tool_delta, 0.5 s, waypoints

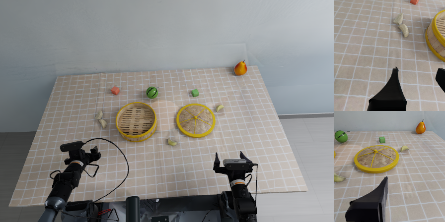R 255 792 276, 2 36 93, 100 -3 0, 100. L -369 809 309, -8 67 74, 98 -7 16, 61. Camera 933, -1 84 54, 100 2 0

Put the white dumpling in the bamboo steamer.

L613499681503447510499
